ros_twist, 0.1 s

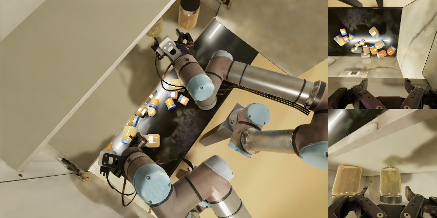R 508 -166 702, 81 -48 -34, 51 86 0, 87. L 374 271 668, 51 -3 -86, 3 100 -1, 88. Camera 233 227 1420, 14 -20 -97, -81 -59 0

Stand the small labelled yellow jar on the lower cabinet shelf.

right_twist: {linear: {x: -0.260, y: 0.016, z: -0.148}, angular: {x: 0.00, y: 0.02, z: 0.20}}
right_gripper: {position: 0.088}
left_twist: {linear: {x: 0.000, y: 0.000, z: 0.000}, angular: {x: 0.00, y: 0.00, z: 0.00}}
left_gripper: {position: 0.088}
